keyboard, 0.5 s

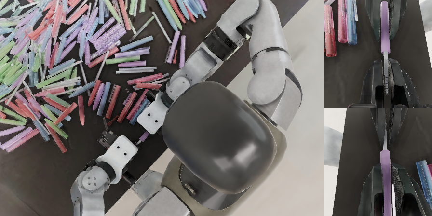R -31 1045 116, -49 70 -53, -74 0 68, 10. L -58 1043 87, 52 65 55, 74 -1 -68, 5. Camera 1057, 0 99 16, 100 0 0

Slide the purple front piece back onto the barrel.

R> x7 L> r1 z21
